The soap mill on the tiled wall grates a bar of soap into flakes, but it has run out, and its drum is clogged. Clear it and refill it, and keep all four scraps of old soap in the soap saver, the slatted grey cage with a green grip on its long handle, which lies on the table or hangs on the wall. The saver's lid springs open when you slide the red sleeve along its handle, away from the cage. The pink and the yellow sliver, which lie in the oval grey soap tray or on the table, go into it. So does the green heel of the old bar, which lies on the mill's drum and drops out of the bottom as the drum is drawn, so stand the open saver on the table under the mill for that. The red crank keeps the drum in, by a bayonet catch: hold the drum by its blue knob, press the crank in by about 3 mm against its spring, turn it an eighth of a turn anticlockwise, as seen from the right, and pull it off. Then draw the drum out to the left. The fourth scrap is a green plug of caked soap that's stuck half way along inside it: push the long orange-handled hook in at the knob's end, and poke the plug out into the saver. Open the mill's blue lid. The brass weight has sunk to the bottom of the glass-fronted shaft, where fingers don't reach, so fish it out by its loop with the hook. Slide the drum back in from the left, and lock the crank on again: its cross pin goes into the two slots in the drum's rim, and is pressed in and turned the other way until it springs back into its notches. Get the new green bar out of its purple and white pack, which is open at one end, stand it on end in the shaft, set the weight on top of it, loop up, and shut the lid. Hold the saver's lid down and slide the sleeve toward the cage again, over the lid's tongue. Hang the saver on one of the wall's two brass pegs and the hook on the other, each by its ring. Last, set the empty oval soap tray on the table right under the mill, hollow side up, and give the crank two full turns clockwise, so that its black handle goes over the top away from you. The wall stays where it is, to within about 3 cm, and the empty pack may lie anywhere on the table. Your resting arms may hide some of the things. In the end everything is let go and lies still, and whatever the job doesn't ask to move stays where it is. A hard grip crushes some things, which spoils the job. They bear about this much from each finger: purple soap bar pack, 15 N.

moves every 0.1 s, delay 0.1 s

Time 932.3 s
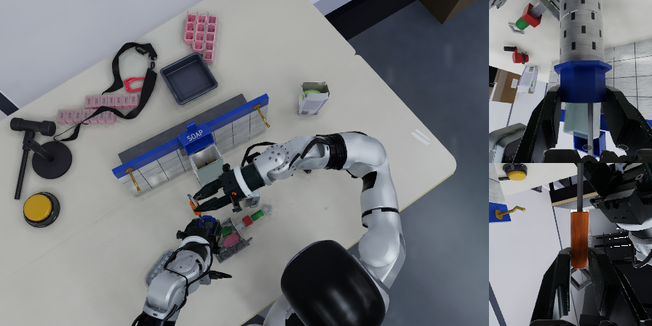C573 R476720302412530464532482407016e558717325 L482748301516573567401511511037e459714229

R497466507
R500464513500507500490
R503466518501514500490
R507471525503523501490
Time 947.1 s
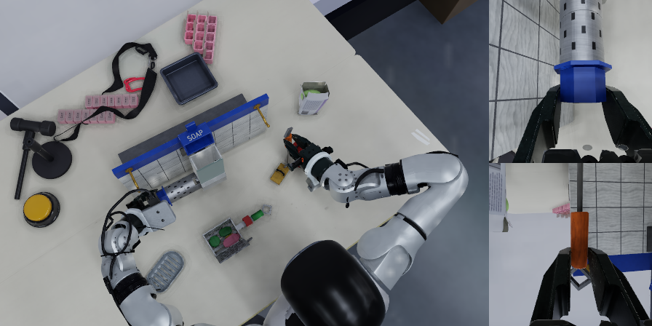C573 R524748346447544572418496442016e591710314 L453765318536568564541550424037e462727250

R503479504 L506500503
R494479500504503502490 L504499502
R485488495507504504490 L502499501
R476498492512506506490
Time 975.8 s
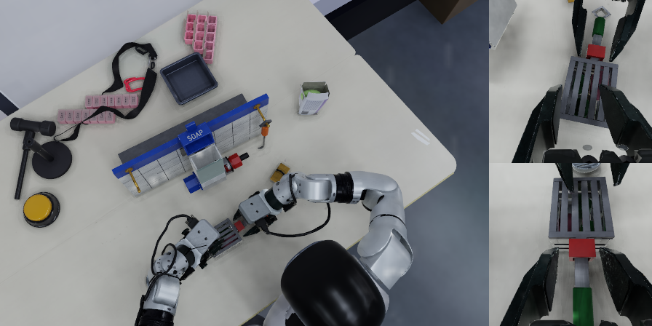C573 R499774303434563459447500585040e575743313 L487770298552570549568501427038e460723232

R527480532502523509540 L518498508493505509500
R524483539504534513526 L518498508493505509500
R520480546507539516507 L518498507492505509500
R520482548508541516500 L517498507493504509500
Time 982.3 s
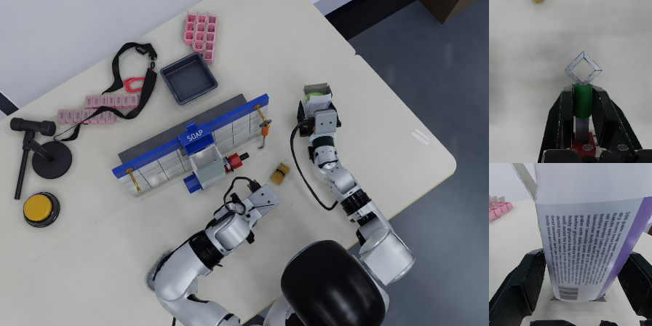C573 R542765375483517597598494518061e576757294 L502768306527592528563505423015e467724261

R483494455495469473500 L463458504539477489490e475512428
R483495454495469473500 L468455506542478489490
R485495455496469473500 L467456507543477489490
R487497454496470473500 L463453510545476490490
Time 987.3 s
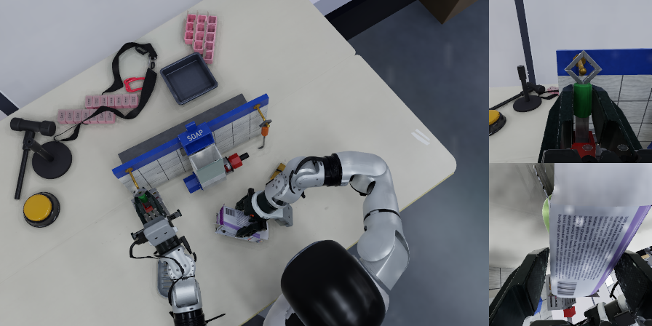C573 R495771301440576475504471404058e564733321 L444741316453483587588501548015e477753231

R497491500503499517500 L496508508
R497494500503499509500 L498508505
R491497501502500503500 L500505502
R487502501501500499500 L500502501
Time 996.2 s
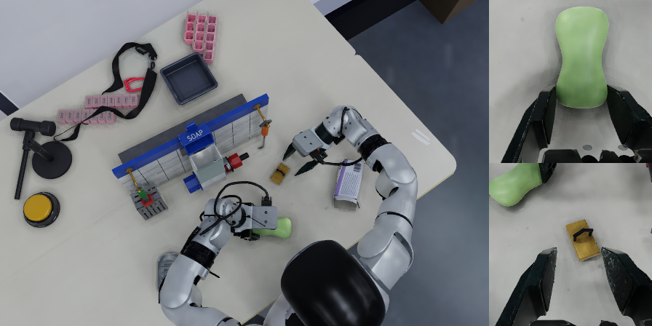C573 R527776337438563453442502581043e577734318 L510783303550587496492500400047e470734262

R496496500
R497497500
R499498500
hold
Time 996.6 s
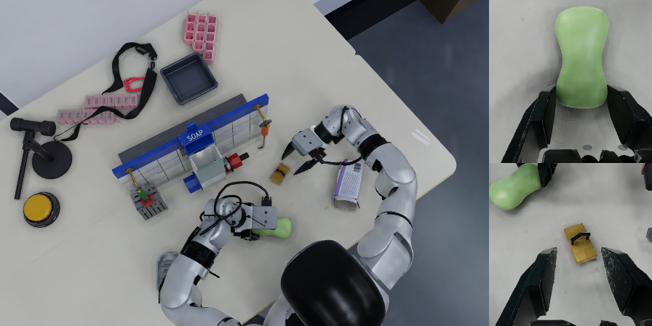C573 R526775337437562453441502581043e577734318 L510783303550587496492500400047e470734262

hold
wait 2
R494506497 L500487499
R488512494501500501500 L500472499
R485516491 L497456501504504504490
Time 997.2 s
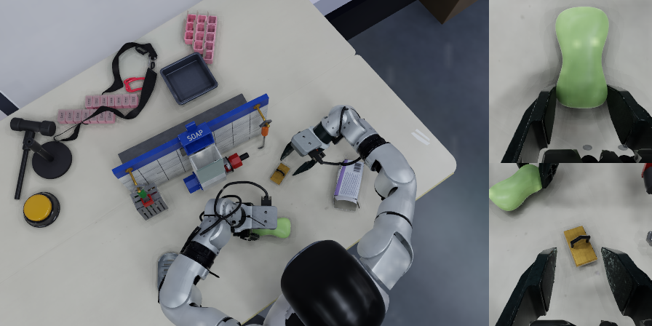C573 R524775336436560453441501581043e576735318 L510781303548588495493499400047e469733262

R489516491 L498447506510508507490
R493514491 L491448509517514516490
R495511493 L488450512522519521490
R498508496 L484451514525522526490
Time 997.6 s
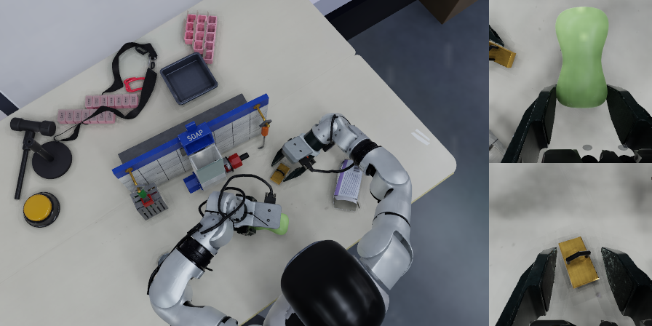C573 R520779334435560453441499581043e575737318 L507765305536593502481509402047e467722263

R501506497 L483451515526522527490e498455496
R502505499 L483452515526522527490e499457492
R502504499500500498495 L483454514526522527490
R503504499 L483455514526523527490
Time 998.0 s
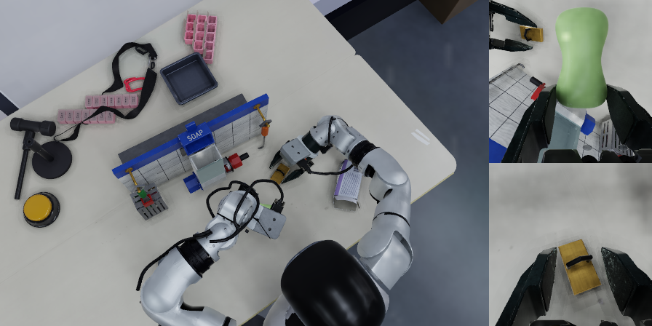C573 R519780333435560453441499581041e574737318 L500746310505595529445527421047e465706261

R503504499 L483452516526523528490
R502503500500500499475e500495503 L483450517527523528490
R501502500500500499475e499495503 L483448517528523528490e499479479
R500500500499500500485 L483447517528523528490e498483477
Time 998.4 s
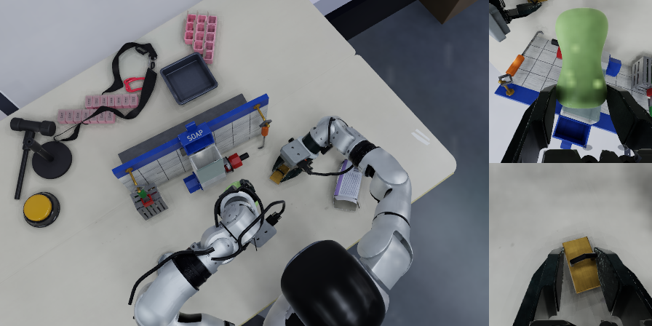C573 R519780333437562453441500580028e574737318 L494730315488580559418526449047e465698255

R500501499499500501487 L484448516527523529490
R501501500499500500487 L483452518525520529490
R500500500500500500487 L481449520526516528490
L481464524518502519490
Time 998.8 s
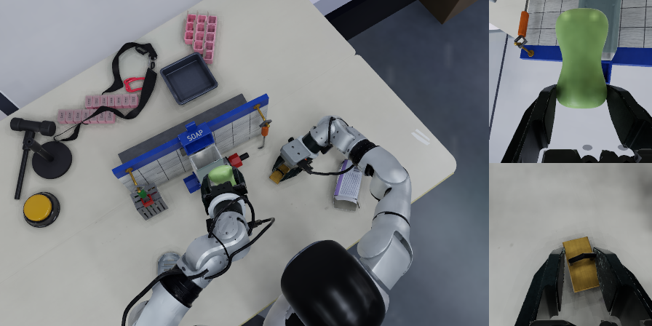C573 R519780333436561453441500581028e574736318 L488715321485554583403507478047e464695250

L480478526510489511490
L482490528505480504490
L476494526504475501490
L481493517504482500490
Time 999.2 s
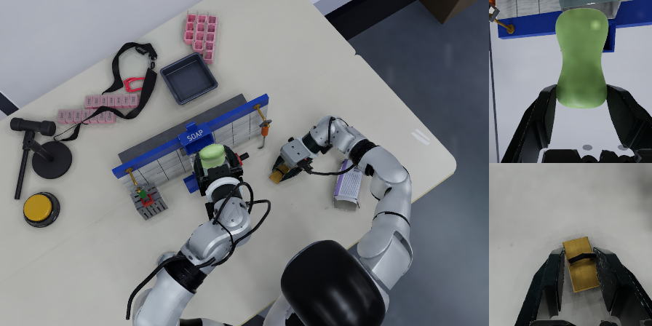C573 R519780333436561453441500581028e574736318 L485712329471547584405499468047e466694254

L486491508504489500490
L491490502504495500490
L496491502503498500490
L497491501503498500490
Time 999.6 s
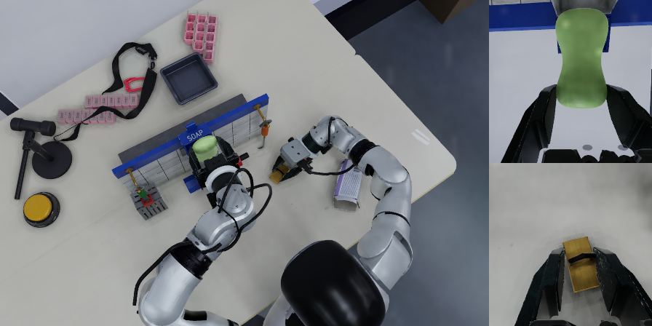C573 R519780333436561453441500581028e574736318 L481712331462546580409500458047e468694259

L497491501503498500490
L498493501
L499494501
L500496501
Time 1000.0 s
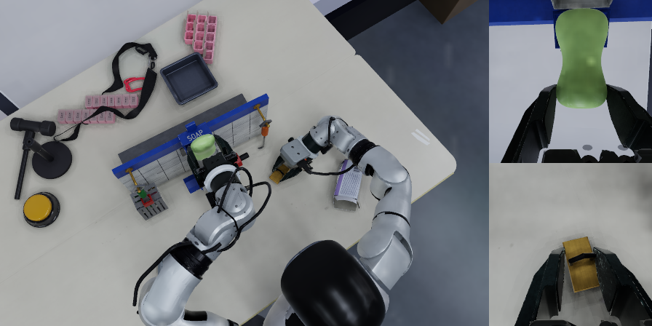C573 R519780333436561453441500581028e574736318 L481711332461544581410500456047e468694258

hold
hold
hold
hold
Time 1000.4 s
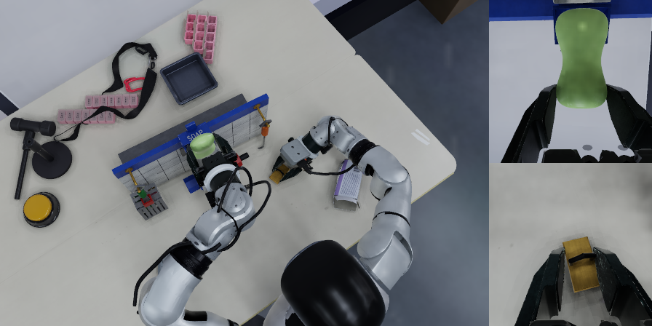C573 R519780333436561453441500581028e574736318 L481710332461544581410501456047e468694258

L501502500499501500490
L501504499
L501505499497502499490
L501506499497502499490
L500506499497501499490
L500504499
L500508499
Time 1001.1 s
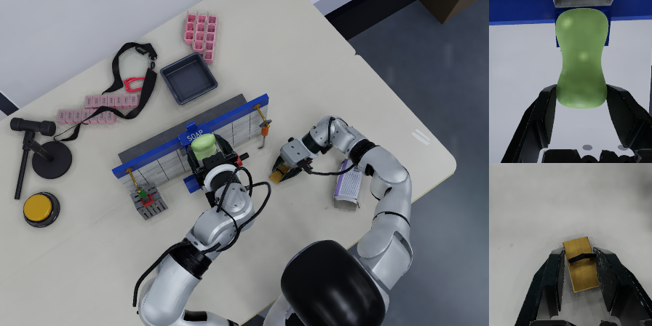C573 R519780333436561453441500581028e574736318 L481711332462545581409500458047e468694258

L500512499
L500514499
L499514500
L499516500
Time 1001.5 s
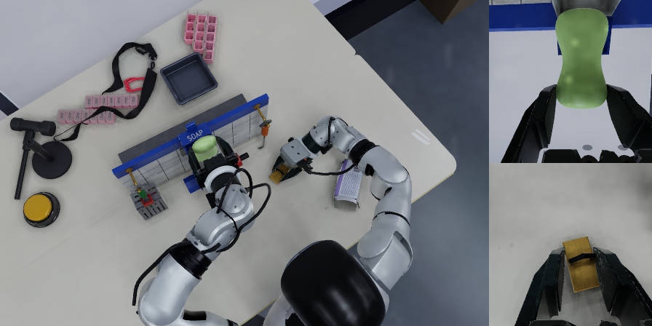C573 R519780333436561453441500581027e574736318 L481714332463546581409501458047e467696259

L499517499
L500519499
L500521499
L500522500
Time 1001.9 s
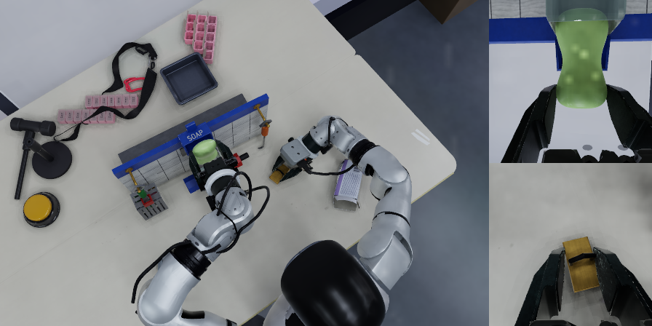C573 R519780333436561453441500581027e574736318 L481719332462546580410501457047e466698259

L501523500
L501522500
L501521499
L501518499
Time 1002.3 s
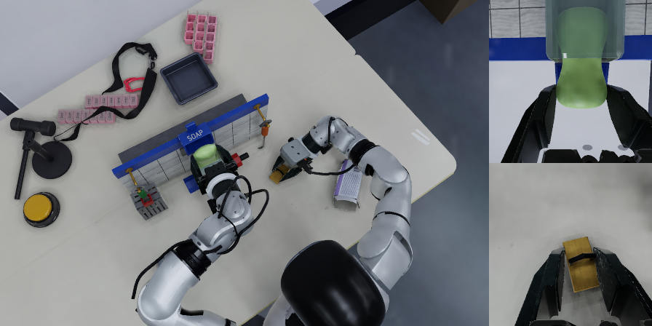C573 R519780333436561453441500581027e574736318 L481727332462546580410501457047e465702260

L501516499
L501511499
L501506499
L501504499
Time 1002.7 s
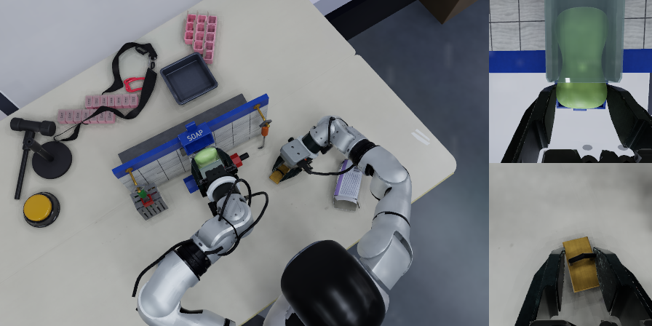C573 R519780333436561453441500581027e574736318 L481730332462546580410501457047e465705260

L501504499
L501503499
L501503499
L501503499
L501502500
L500501500
hold
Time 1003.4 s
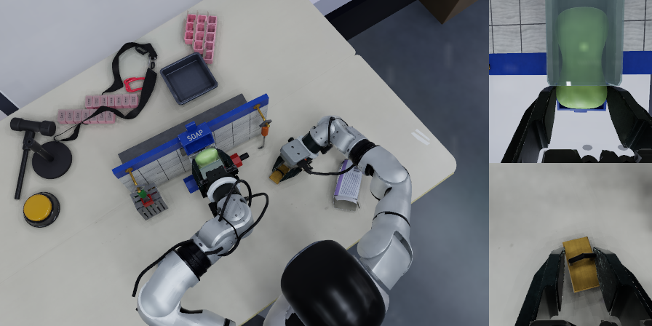C573 R519780333436561453441500581027e574736318 L481730331462546580409500458047e465705260

hold
hold
R500500500500500500514 L500500500500500500514
R500500500500500500507 L500500500500500500509
L500500500500500500507
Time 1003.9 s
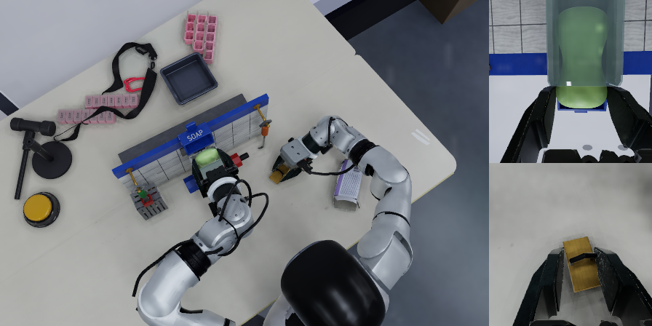C573 R519781333437561453441501580036e574736318 L481730331463546580409500458055e465705260

hold
hold
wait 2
R499498501498501504500
R499498501496501506500
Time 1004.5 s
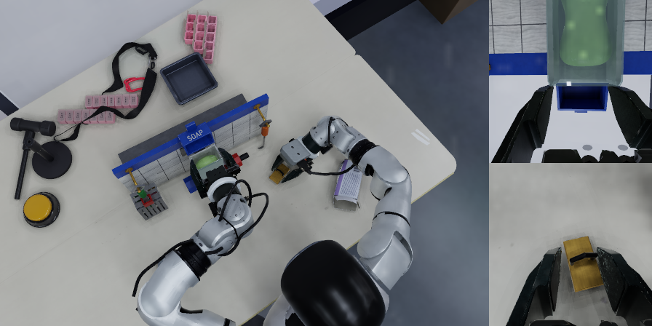C573 R519781333436561453441500580035e574736318 L481730331463546580409500458055e465705260

R499497502494502508500
R499495503494503509500
R499496504496502506500 L502494486
R500497503499501503500 L505487473499501501500
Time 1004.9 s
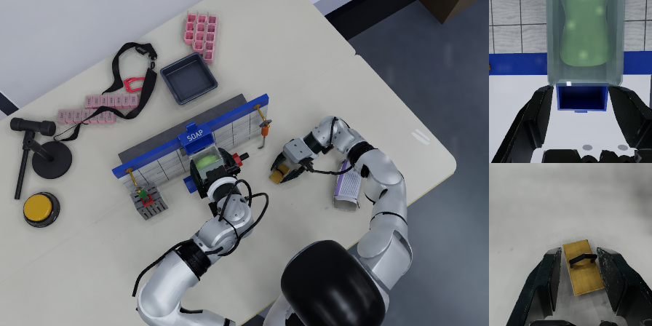C573 R519780333430552450442501581035e572739318 L480730331462546580410500457055e464704258

R500498502 L503488465498498489500
R500497501 L502495464497495477500
R499498501500500501479 L496505469497490465500
R499498501500501501479 L493511475496489459500
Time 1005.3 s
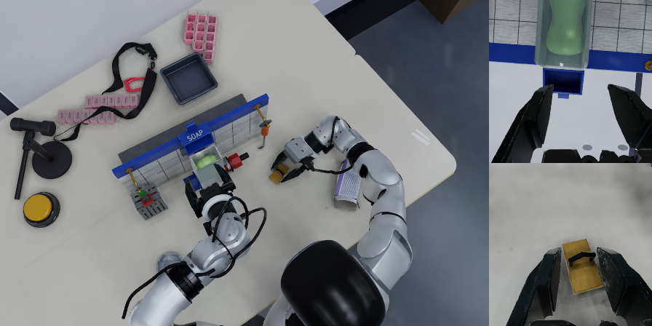C573 R519780333430551450442500581025e571739318 L478727318466555576415517450055e461703248

R500499501500501501489 L491513479497488456500
R500499500500500501491 L489512480497487456500
R499499500500500500491 L490512480497486455500
R499499500500500500491 L490511481497486455500
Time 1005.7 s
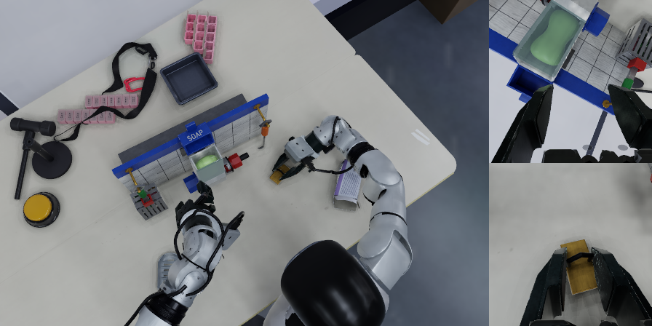C573 R519780333430551450442500582024e572738318 L473732310485571569444552435055e460705236

R499487500 L490511481498486455500
R500475501 L491511481499486455500
R496464499500502500490e522473506 L490511480500484456500
R489459496498504501490e520470505 L491511481501483456500
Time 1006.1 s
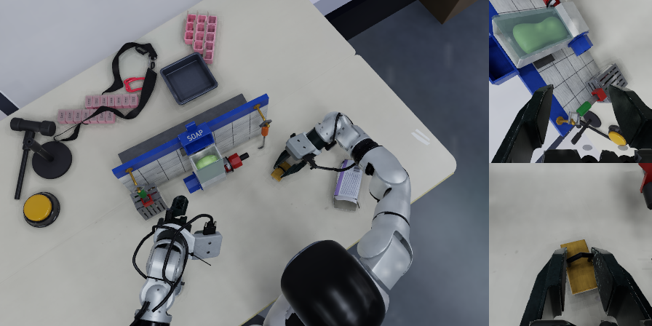C573 R519773334430552452443499582024e575734319 L467736303509574566491567426055e462705225

R481455492497507501490 L490513481504480458478
R475453490497510501490 L489515480505477459478
R473450491498512501490 L489517479506473461487
R473449494499514501490 L489517480507470463500
